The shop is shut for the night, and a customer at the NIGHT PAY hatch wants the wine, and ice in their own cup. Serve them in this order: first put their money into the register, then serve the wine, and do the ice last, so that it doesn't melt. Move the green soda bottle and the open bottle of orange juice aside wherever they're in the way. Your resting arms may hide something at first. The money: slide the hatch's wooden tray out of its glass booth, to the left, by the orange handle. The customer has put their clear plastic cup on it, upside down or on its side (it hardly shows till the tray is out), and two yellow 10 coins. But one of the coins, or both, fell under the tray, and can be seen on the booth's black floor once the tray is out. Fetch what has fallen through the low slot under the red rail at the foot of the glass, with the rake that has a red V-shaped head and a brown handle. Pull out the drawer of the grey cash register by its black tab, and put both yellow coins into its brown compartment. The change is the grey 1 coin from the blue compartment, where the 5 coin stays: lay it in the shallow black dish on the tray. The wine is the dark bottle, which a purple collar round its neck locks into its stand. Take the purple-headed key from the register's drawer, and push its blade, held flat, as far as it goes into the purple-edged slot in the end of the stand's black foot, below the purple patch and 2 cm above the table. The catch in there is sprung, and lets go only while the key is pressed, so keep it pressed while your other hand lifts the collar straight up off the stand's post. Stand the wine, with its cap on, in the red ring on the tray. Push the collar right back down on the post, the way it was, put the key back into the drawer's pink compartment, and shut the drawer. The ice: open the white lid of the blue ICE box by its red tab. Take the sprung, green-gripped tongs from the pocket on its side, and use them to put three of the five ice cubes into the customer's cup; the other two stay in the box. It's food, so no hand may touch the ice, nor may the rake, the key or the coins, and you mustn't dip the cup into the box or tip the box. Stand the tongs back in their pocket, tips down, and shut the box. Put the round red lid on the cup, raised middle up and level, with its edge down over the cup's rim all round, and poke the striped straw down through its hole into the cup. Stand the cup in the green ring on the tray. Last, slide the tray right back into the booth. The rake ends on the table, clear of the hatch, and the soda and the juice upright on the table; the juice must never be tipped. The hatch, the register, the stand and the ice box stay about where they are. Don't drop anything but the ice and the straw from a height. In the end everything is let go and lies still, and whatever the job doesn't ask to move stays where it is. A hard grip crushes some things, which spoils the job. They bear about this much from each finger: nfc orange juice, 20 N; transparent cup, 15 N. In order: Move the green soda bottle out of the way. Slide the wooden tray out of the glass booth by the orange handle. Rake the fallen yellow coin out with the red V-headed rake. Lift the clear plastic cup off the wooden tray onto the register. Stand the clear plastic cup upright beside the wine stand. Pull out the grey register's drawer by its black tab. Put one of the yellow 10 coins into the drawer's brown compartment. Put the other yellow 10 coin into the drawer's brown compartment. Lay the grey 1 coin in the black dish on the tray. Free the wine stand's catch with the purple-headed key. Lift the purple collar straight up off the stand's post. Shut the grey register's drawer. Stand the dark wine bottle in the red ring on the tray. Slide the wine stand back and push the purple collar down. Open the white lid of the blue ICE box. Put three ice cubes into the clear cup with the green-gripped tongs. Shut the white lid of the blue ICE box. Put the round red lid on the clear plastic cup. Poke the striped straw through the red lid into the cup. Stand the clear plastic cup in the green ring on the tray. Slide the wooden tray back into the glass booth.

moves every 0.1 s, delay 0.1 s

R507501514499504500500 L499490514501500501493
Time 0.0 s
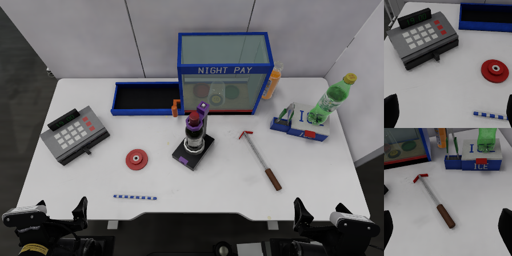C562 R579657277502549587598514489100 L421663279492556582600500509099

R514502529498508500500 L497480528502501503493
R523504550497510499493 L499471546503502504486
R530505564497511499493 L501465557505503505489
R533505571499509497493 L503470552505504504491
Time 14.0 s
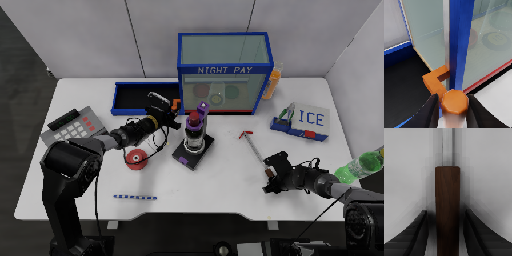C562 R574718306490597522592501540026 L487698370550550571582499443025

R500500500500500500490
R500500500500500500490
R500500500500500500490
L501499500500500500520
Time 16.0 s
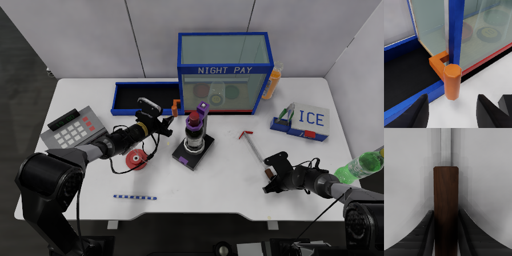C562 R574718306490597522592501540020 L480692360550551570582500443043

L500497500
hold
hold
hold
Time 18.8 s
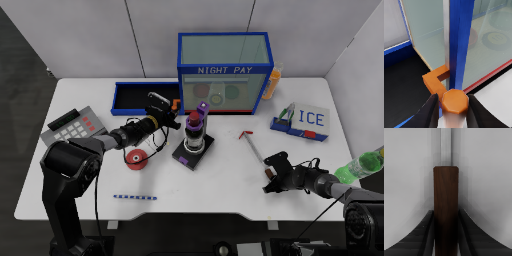C562 R574718306490597522592501540020 L487698370550550571582499443025

L470500500500491500506
L456501499500487500500
L444501499499484499500
L437502501499482500500
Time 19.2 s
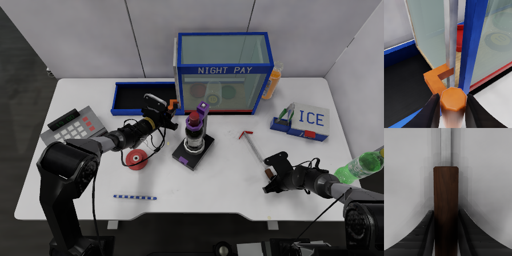C562 R574718306490597522592501540020 L482698369546550574585500448022

L434502502499481500506
L433502502499481499500
L432502502499480499500
L430501503499480499500
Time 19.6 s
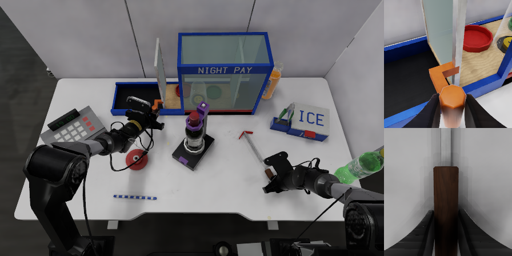C562 R574718306490597522592501540020 L466698369534550580592500461022

L430501503500479499500
L429501502500479499500
L429501502500479499500
L429501502500479499500
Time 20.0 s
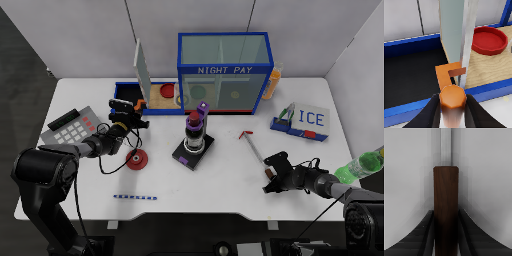C562 R574718306490597522592501540020 L450698369521550584597500476022

L429500502500479499500
L431500501501479499500
L433500501501480499500
L443499500501483499500
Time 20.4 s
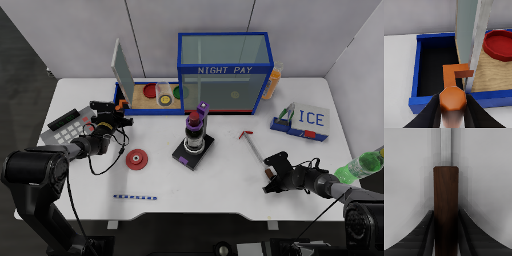C562 R574718306490597522592501540020 L432698370505551586600500494021

L453499500501486499500
L461499500501488499500
L465499500501489499500
L471499500501491499500
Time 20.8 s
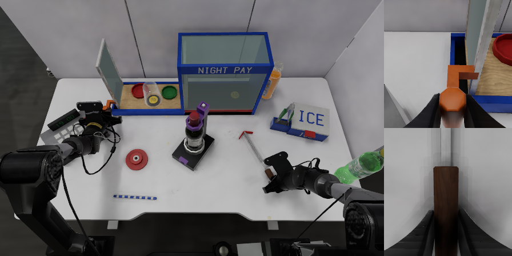C562 R574718306490597522592501540020 L421698370496551586600501504020

L477499500501492499500
L482499500501494498500
L484499500501494498500
L484499500501494498500
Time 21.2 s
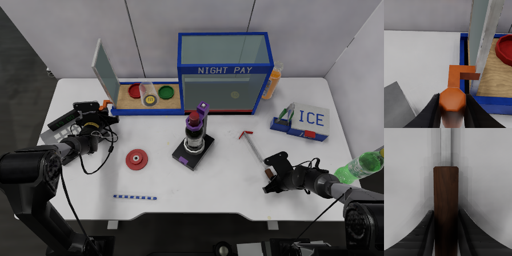C562 R574718306490597522592501540020 L418698370494551586600501507021

L485499500502495498500
L491499501501496498500
L499499501501499499500
hold
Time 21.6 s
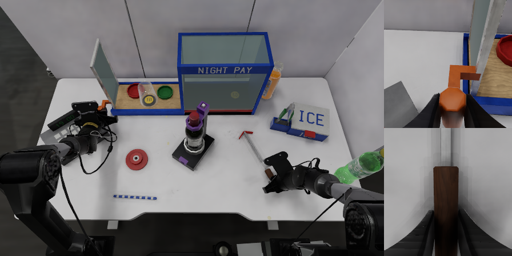C562 R574718306490597522592501540020 L417698370493551586600501508021

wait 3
R498485500 L499499501501499499520
R496470501 L499499501501499499520
R472471506498504500490 L502499500501500500510
R449479512496506500490 L507500500
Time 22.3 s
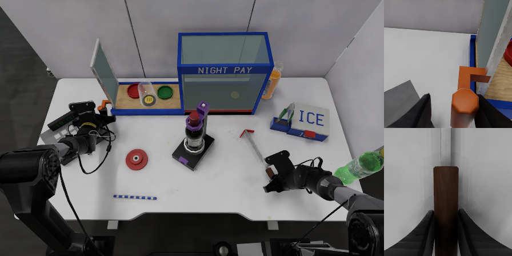C562 R573714305490597521592502538020 L415698370491551586599498512039

R432489517497512499490 L509492491
R427495518499517499490 L510484481500503501500
R433500519501519499490 L516479472500505501500
R441503520503519500490 L523479468501508501500
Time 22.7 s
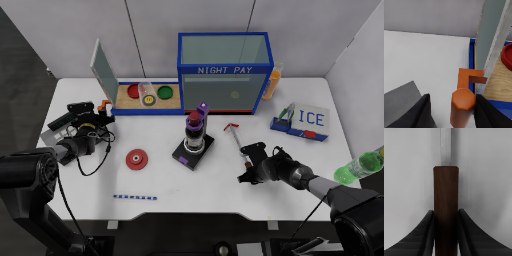C562 R551711310493598518597502526020 L415694368490549587599498512040

R462509522503512500490 L545492475506518500500
R479513524502507499490 L566504484511528500500
R491509518 L580508499515533499518
R494502512 L584510508515534499518
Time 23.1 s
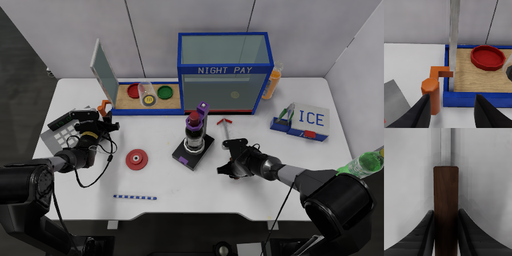C562 R540715316497598519599501511020 L427691362505540592600497495044

R496498508 L571508524512528499539
R497497506 L557504537510521500532
R497497505 L542501538507515500517
R498498503 L532502531504511500500
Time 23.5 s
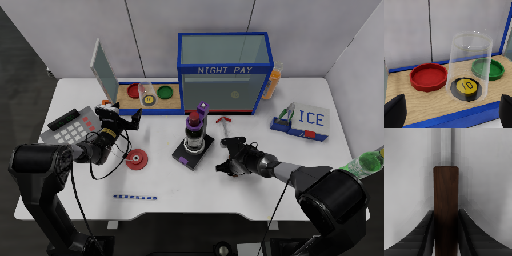C562 R539716318498598520599500512020 L446693371531526592595498469086

L522504516501508501500
L516506504498505502500
L512507497497504502500
L511507495497504502500
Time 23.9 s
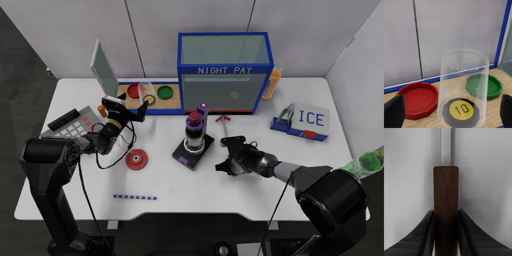C562 R539715318497598521599500512020 L450692378536522591593499464087

L510506496498503502500
L510506496498503502500
L508505496498503501500
L505504497
